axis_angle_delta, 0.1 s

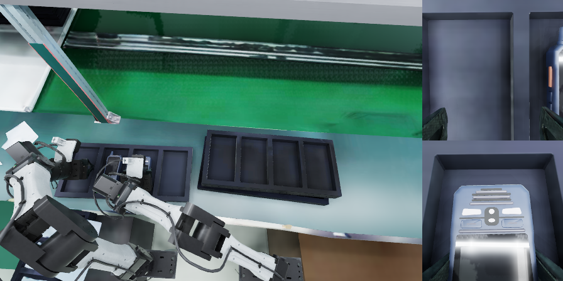R 309 268 16, 70 3 -71, 3 -100 -1, 54. L 297 475 74, 41 -1 -91, 2 -100 2, 73. Camera 76 11 837, 42 0 -91, 5 -100 2

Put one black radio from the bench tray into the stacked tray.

right position: 0.2 -0.7 -1.0; rotation: -0.91 0.18 -0.36 1.4; gripper: 1.2
left position: 0.0 0.0 0.0; gripper: 7.3
